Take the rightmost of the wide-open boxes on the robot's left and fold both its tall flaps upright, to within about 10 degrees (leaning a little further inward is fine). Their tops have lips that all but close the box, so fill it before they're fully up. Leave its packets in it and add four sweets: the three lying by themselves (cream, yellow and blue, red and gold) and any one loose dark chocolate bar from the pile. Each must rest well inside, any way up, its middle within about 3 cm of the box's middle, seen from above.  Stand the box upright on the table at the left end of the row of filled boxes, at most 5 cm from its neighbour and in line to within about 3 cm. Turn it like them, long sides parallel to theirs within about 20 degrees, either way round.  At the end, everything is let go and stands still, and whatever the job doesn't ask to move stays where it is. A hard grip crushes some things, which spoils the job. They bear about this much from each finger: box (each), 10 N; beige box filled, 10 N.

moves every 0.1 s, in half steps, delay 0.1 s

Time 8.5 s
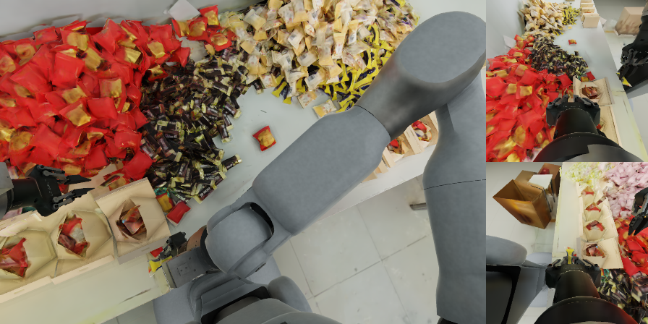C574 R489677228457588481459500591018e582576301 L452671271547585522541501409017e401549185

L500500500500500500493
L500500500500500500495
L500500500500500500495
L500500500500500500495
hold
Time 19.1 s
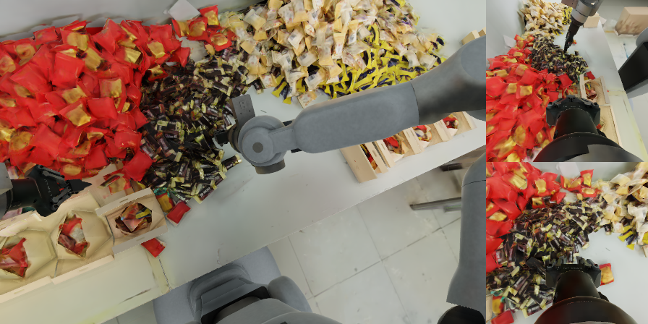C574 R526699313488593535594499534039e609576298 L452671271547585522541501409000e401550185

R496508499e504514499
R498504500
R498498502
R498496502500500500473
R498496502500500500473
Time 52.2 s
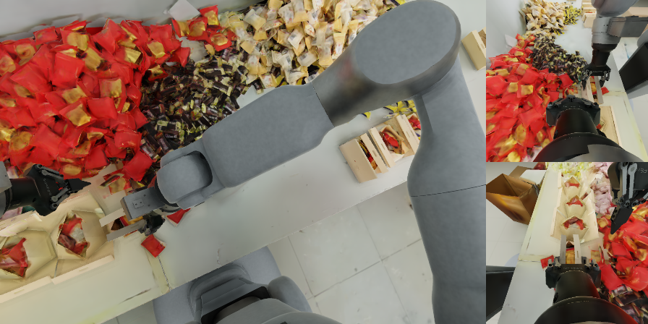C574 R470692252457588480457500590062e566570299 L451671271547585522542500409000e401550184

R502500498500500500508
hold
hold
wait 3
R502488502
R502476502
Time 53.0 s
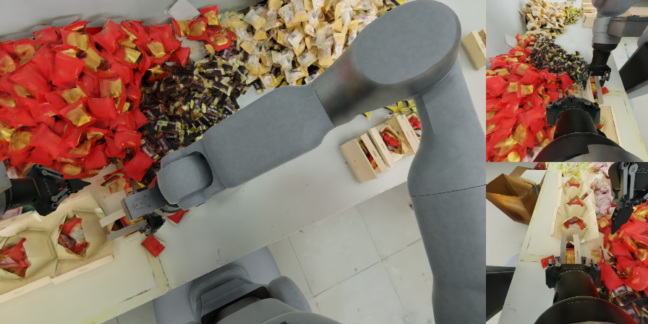C574 R470692251457588480457500590061e567569299 L451671271547585522542500409000e401550184

R505442507
R505416509
R517410519502506502500e554444504
R533418523500508502500e564442501
R558444535500514502500
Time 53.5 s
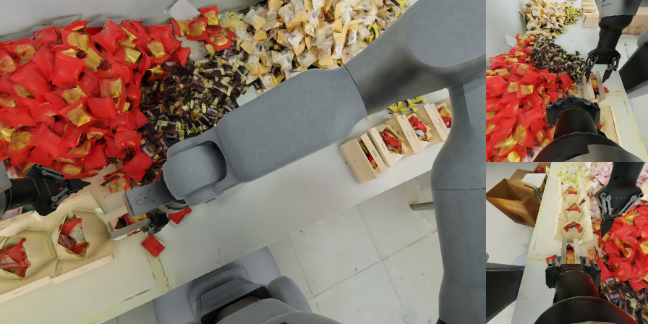C574 R475677253458588480459501591060e575561299 L451671271547585522542500409000e401550184

R576464544502520502500
R602486551502526500500
R613494555500528500500e618466483
R619498560500530500500e623468474
R620498562502530500500
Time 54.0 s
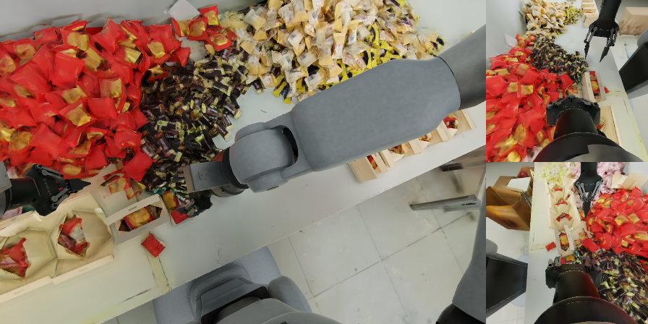C574 R497671265454588489478501598060e602553297 L451671271547585522542500409000e401550184

R620498560500530500500
R619500560500532500500
R619500560502536500500
R621502554502538502500
R624506549500542502500
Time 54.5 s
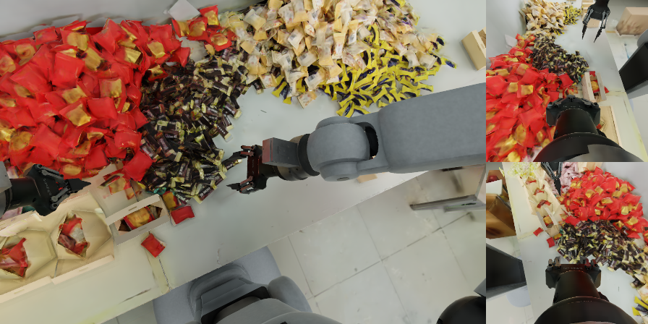C574 R528672280453588503507500600060e636553282 L451671271547585522542500409000e401550184

R625510543500546500500
R624512538500552500500
R625512533500556502500
R624516524502562502500
R617518515501568506500
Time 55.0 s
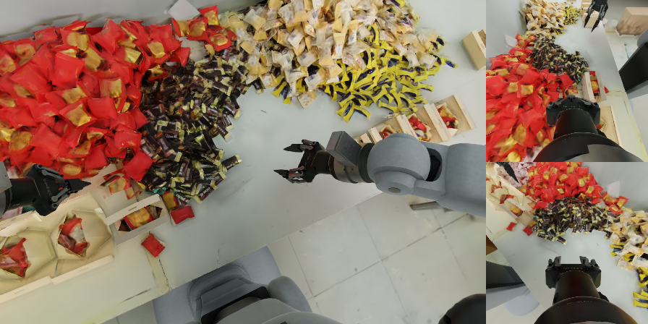C574 R561676289460589523549499587060e667570245 L451671271547585522542500409000e401550184

R626524507500568502500
R623528500500568500500
R603524499500560500500e502488415
R588522495500550500500e502468456
R573518499500538498500
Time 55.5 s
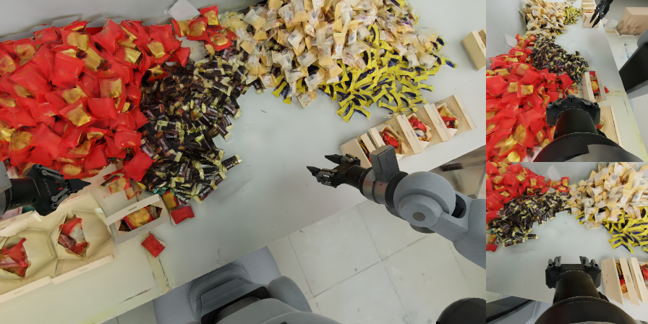C574 R589682290477588542588501547060e673580210 L451671271547585522542500409000e401550184

R559514497500532500500
R540510502500522500500e500480498
R528508500500514498500e504472517
R516502504
R508500503
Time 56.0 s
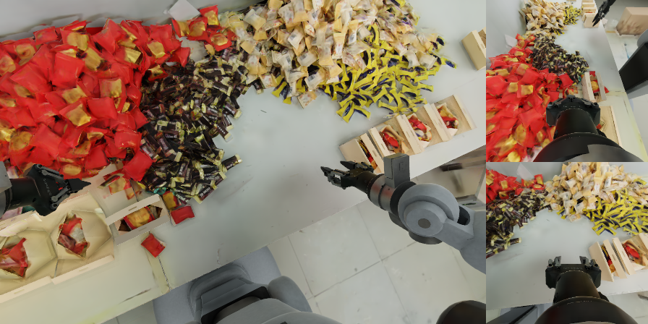C574 R600685289487588545596500528060e674576207 L451671271547585522542500409000e401550184

R503498507
R503498507
R501498506
R501498506
R501498504
R501500504
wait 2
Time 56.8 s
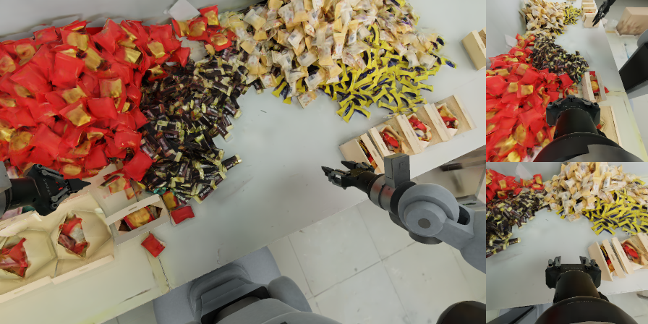C574 R600685290487588545596500528060e674575207 L451671271547585522542500409000e401550184

hold
hold
R486496498500492500536
R472492496500484500536
R434482494500466500526
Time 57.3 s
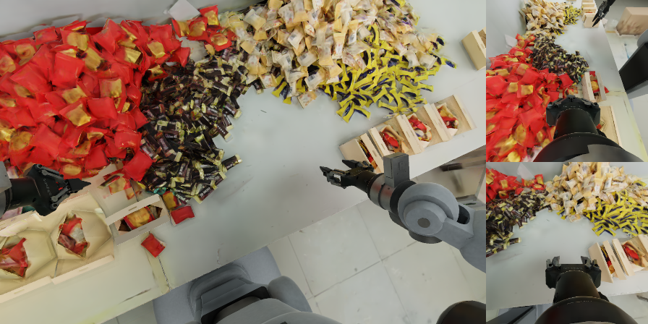C574 R599684290486588545595500531078e674575210 L451671271547585522542500409000e401550184

R404476490500450500509e500472583
R376468488500436502500e496470611
R365468484498430500500
R361466484500428500500
R361466484502428500500
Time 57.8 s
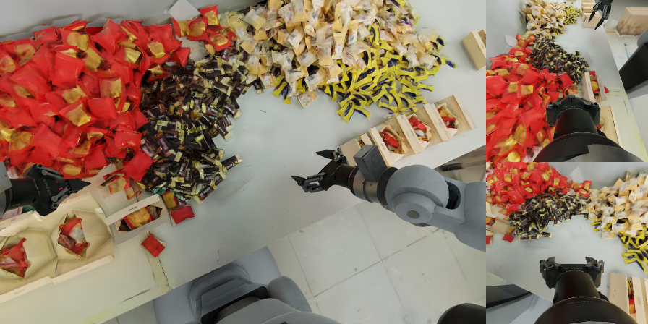C574 R572678287466588532569500572095e671571231 L451671271547585522542500409000e401550184

R363470482502430500500
R364476478502432500500
R365482470502434500500
R368488464502434498500e394500644
R369492458500436498500e377498635
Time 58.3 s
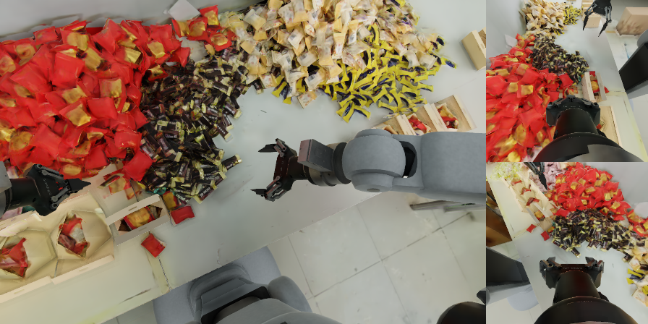C574 R537672280453588507515500599095e655571267 L451671271547585522542500409000e401550184

R368498452500438500500
R370502450502442500500
R370500452502446500500
R370504448500458500500e332486572
R370508450502472500500e335494552
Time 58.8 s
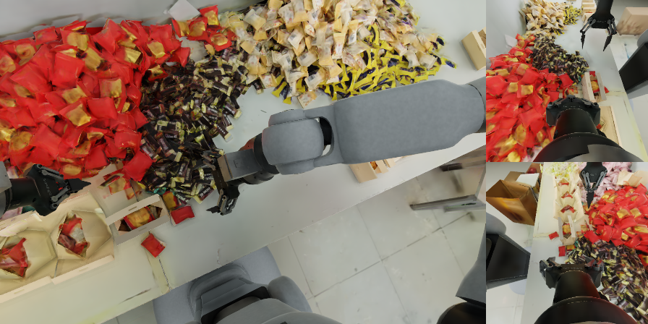C574 R505672266456588483464501593095e620570294 L451671271547585522542500409000e401550184

R390514453502484500500
R405514456500494500500
R440512469
R459506478e439482503
R483504491e464472501
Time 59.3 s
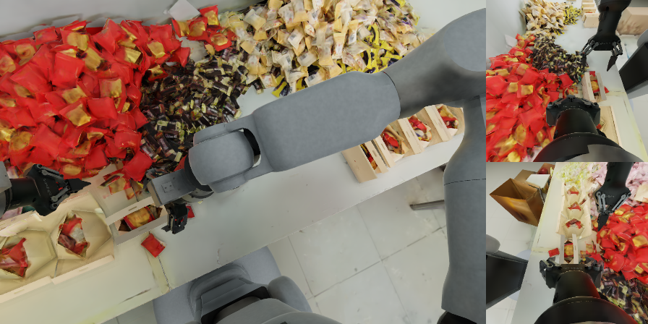C574 R482674256457588478456501590095e592572301 L451671271547585522542500409000e401550184

R498502502
R504502503
hold
hold
R498514498
R495528493
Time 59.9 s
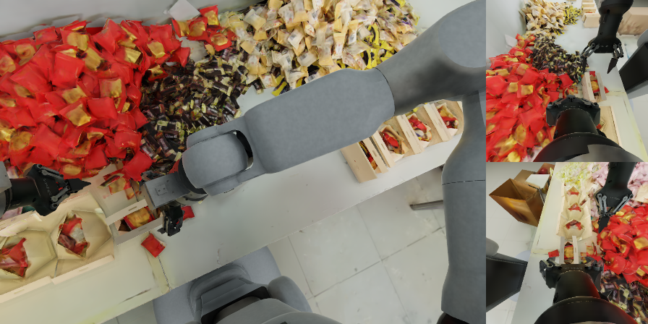C574 R480675255458588479455500590095e587569301 L451671271547585522542500409000e401550184

R488550486e456504500
R480562483e440506497
R477564489502498498481
R475560490500498498481
R481544489500498500485
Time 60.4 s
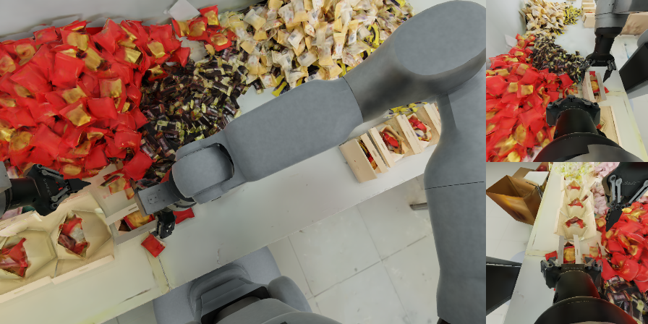C574 R476687253457588479455500589086e578572301 L451671271547585522542500409000e401550184

R489530494500500500495
R494516497500500500487e480496497
R498508498500500500487e484488498
R500502500500500498491
hold
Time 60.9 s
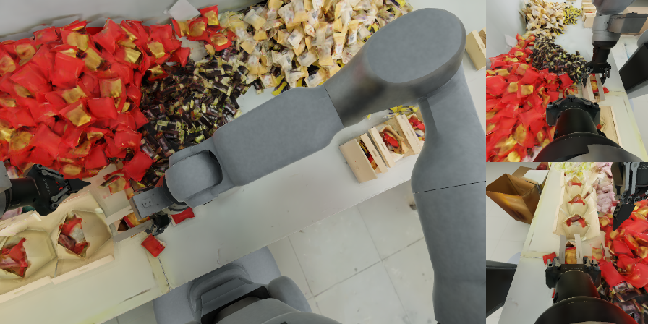C574 R473692252457588479455500589066e573575300 L451671271547585522542500409000e401550184

hold
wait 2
R502500500500498500494
R500500500500500500494
R500500500500500500495
hold
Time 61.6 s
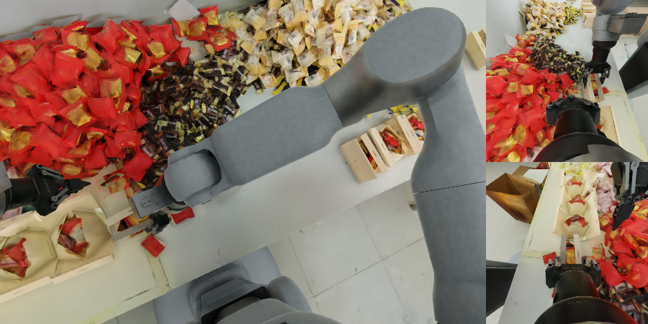C574 R473692252458588479455500589062e572574300 L451671271547585522542500409000e401550184

hold
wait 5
R500480500
R500460500
R498450502
R495454503
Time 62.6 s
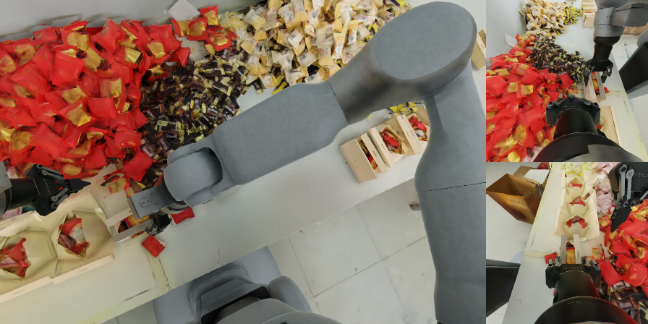C574 R474688251459588478454501589060e573572300 L451671271547585522542500409000e401550184

R498472502e498470500
R496486501e496480499
R498496502
hold
hold
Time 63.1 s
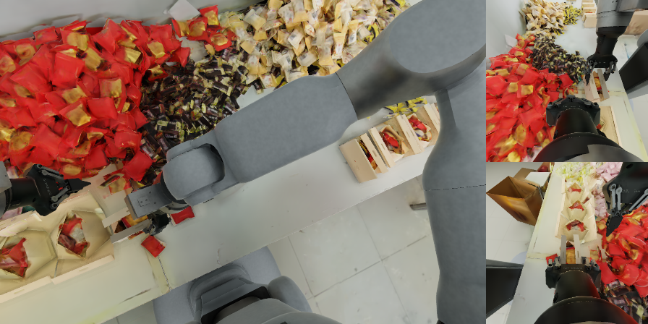C574 R474683251458588478454501589060e573567300 L451671271547585522542500409000e401550184

hold
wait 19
R502490502
R504480503
R509460505
R519444507500502500500e523442497
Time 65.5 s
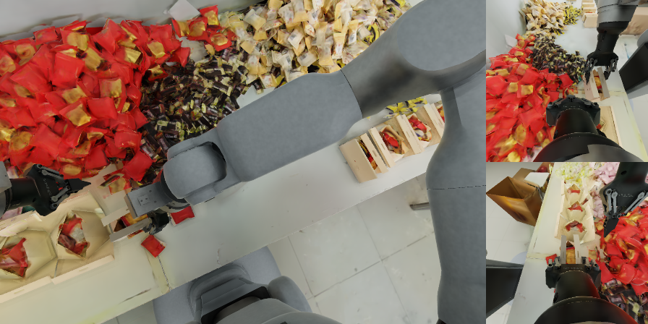C574 R474680252458588479455500589060e575565300 L451671271547585522542500409000e401550184

R534448515500506502500e535436495
R547462521502508500500
R577486529500514498500
R590496534500518500500
R608506538498522500500e603474487
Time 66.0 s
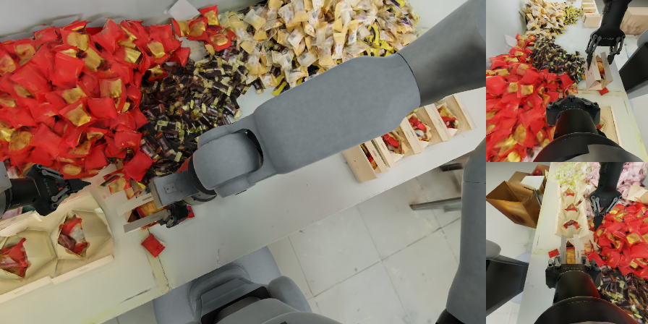C574 R486671258456588483463499593060e588554299 L451671271547585522542500409000e401550184

R612506539498524500500e608472480
R617508544500526498500
R617508542500524500500
R615506541498524500500
R615506541498526500500
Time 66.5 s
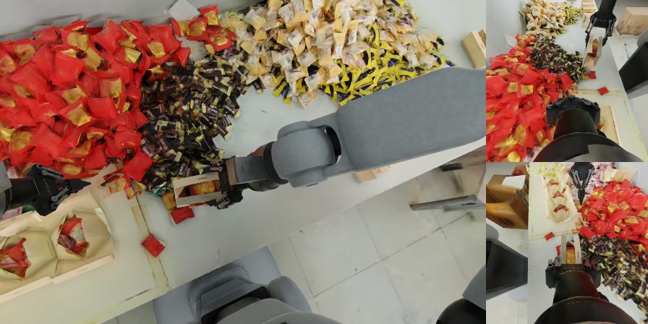C574 R513672269453588493483499599060e618551292 L451671271547585522542500409000e401550184

R614506539498528500500
R614508535498530500500
R616510533498532500500
R617512527498536500500
R616514523498540500500
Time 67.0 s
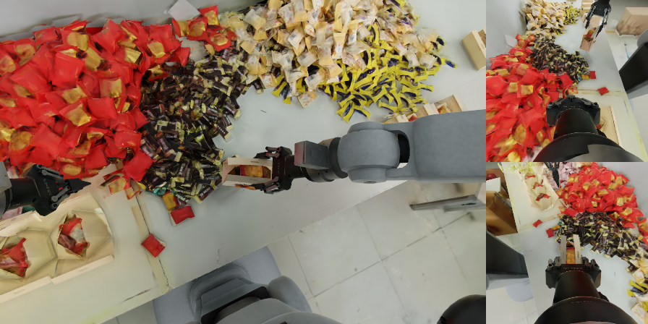C574 R542674280453588505509499600060e649555270 L451671271547585522542500409000e401550184

R612514519498542502500
R609514514499546504500
R614514519499556506500e550572297
R638524508498558500500e525506328
R635530502498558498500
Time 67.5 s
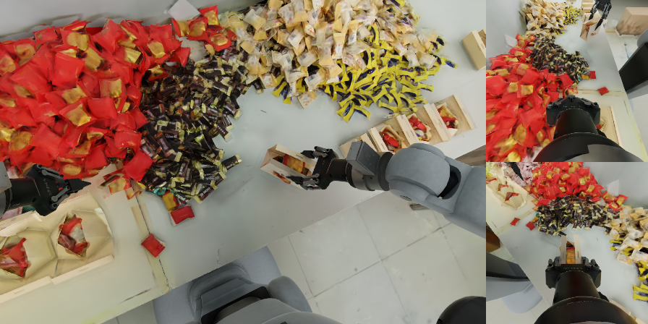C574 R570677286457588522546500589060e673578225 L451671271547585522542500409000e401550184

R612526492498554500500
R600524491498550502500e494468414
R584522490500542502500e495454451
R582524492498536498500
R564520491498530498500
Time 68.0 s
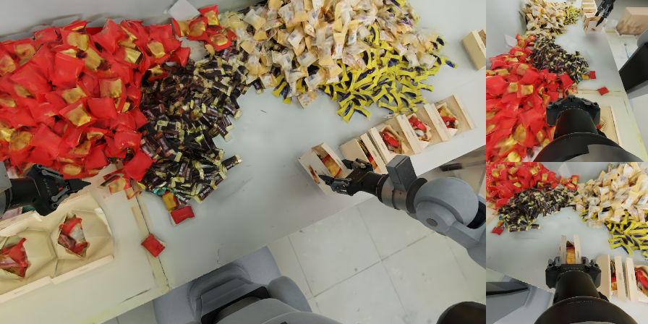C574 R596683286471588538579500561060e673574200 L451671271547585522542500409000e401550184

R550514493498524500500e499470494
R529510494498516500500e504462515
R525510496498508498500
R510506498
R506502499e501490506
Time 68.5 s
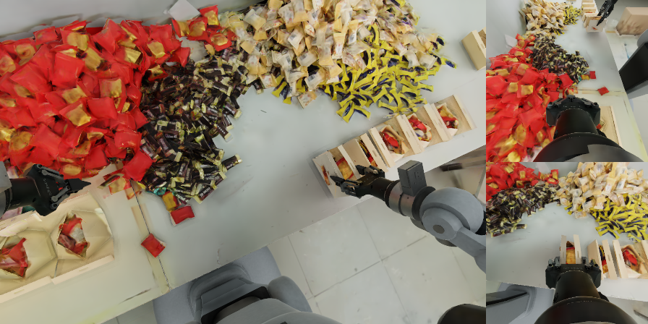C574 R606685285478588542588500548060e672569197 L451671271547585522542500409000e401550184

Re501490508
hold
hold
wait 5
R510508503
R517514507
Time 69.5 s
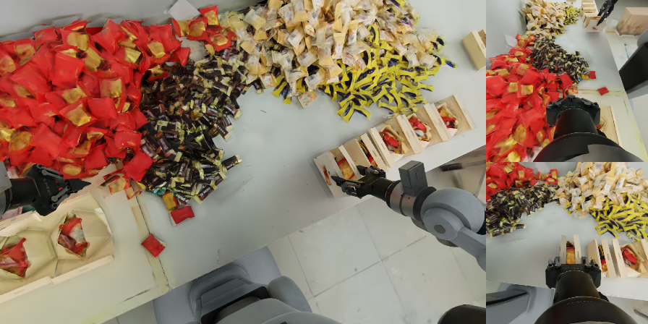C574 R606686285477588542588500547060e673568198 L451671271547585522542500409000e401550184

R525524508
R525530508e505484537
R516526504e504484539
R508520499
R502510498
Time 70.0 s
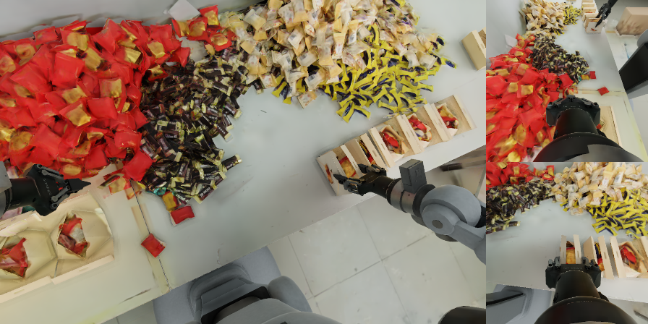C574 R611691287477588542588500547060e673566203 L451671271547585522542500409000e401550184

R503506496
R503504496
R503504496
R503504496
R503504496
R503502496
R501502496
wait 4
R500500498500500500511
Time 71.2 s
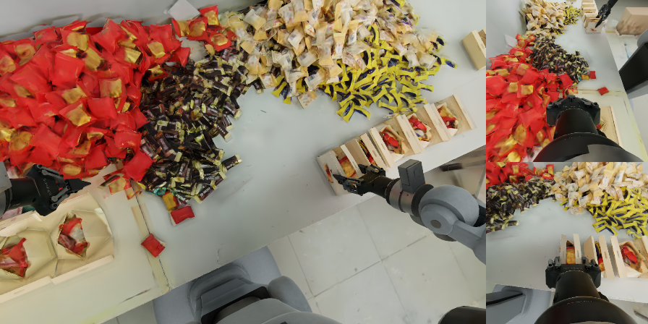C574 R611692287478588542588500547060e673566204 L451671271547585522542500409000e401550184

R500500500500500500511
R500498502502500500508
R499498504
R499498504
hold
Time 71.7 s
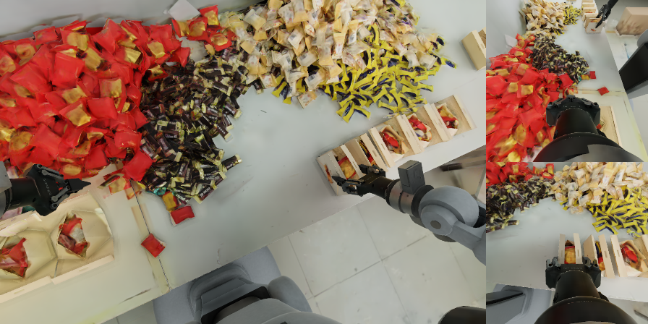C574 R611692287478588542588500547070e673566203 L451671271547585522542500409000e401550184

hold
R500486498
R503476494
R506448487
R509426481
R509422483e479436448
